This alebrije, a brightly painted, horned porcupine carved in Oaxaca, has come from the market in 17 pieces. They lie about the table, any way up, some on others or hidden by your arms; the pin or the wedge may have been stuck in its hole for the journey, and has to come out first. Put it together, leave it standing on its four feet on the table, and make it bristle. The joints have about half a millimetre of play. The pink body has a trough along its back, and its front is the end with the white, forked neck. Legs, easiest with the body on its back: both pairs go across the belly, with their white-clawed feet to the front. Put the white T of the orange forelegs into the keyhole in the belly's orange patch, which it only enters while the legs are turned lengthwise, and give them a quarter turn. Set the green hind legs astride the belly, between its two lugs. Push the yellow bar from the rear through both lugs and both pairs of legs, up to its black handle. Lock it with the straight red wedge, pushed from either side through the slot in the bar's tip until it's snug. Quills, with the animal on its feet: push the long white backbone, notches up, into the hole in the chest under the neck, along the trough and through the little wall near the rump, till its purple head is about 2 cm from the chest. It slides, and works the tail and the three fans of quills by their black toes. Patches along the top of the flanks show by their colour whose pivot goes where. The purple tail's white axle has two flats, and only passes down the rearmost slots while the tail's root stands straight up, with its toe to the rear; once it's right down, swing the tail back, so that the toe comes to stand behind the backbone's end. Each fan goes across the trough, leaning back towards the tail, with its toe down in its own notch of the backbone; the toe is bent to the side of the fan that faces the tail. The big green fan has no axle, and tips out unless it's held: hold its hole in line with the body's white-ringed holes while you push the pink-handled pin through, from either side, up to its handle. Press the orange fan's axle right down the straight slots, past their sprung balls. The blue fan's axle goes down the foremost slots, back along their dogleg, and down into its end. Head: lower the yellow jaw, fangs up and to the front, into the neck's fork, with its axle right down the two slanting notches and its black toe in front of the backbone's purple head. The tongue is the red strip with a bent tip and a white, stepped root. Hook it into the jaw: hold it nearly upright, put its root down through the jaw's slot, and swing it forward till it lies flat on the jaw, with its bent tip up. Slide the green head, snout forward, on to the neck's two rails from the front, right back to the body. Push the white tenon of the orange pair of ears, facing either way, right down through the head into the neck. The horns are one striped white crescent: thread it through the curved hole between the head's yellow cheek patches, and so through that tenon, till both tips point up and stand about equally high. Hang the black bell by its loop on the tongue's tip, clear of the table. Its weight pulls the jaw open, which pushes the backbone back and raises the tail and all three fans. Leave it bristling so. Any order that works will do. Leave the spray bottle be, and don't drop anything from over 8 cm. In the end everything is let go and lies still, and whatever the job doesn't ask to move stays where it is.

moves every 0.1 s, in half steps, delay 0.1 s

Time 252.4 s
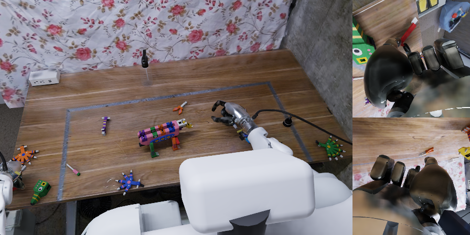C552 R538738443423557529481522404023e623695318 L347751369491599493437500578007e406677261

L580424533507504495496
L586428534507504493496
L591432538509506491496
L591432538509506493496
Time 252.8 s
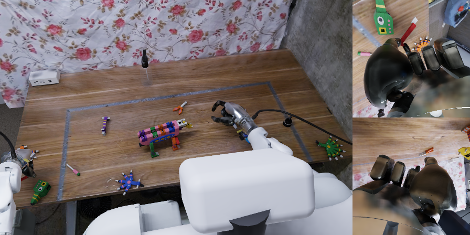C552 R538738443423557529481522404023e623695318 L363738375496600496439501579007e407677258

L580444535507504495496
L570452533507504495496
L564456530507504495496
L541470521505504497496
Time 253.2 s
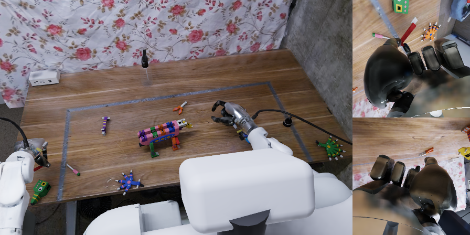C552 R538738443423557529481522404023e623695318 L378728380501600499441501581007e408678257

L543472523505502497496
L553468524507502495496
L568460531509504495496
L543472521505502497496
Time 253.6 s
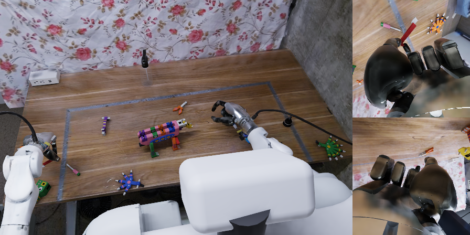C552 R538738443423557529481522404023e623695318 L388723383504600502442501581007e408679259

L545472523505504497496
L555468527507504497496
L568462531507504495496
L543472521505502497496
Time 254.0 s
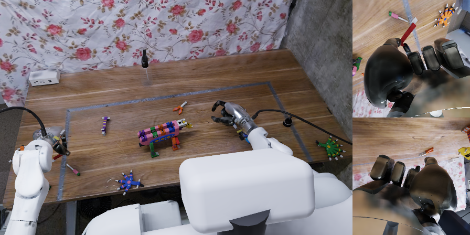C552 R538738443423557529481522404023e623695318 L398719387508600504443501582007e408681261

L543472525507504497496
L557470527507504497496
L572466529507504495496
L545474523505504497496
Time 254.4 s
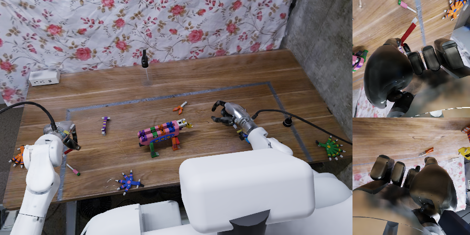C552 R538738443423557529481522404023e623695318 L408716390511599506444502583007e408682264

L543474523505504497496
L555472527507502497496
L572470531507504495496
L547476522507504497496
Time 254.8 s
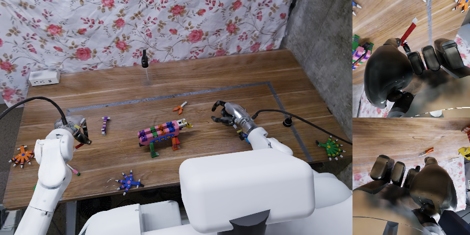C552 R538738443423557529481522404023e623695318 L418712394515599507446502584007e407683269

L543474523507504497496
L555476525507502497496
L570474529507504495496
L547476522507504497496
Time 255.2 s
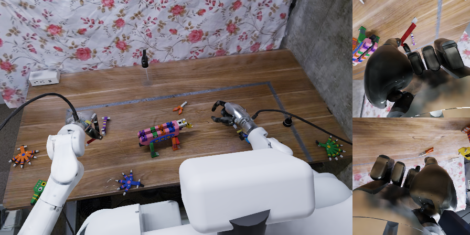C552 R538738443423557529481522404023e623695318 L429710398519598509447502585007e406684275

L545476523507504497496
L557478527507502497496
L572478529507504495496
L547478523507504497496
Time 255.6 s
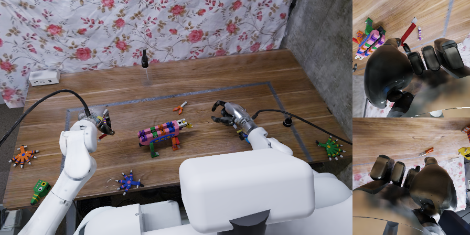C552 R538738443423557529481522404023e623695318 L439708402522597511449502586007e407685282

L547478523507504497496
L557480527507502495496
L574482530507504493496
L547480522507502495496
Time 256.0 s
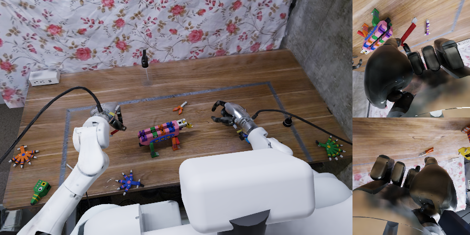C552 R538738443423557529481522404023e623695318 L450706406525596513450501587007e408687290

L549482522507504495496e504502539
L559484527507502493496e511506546
L572486529507504493496
L547484522507502495496
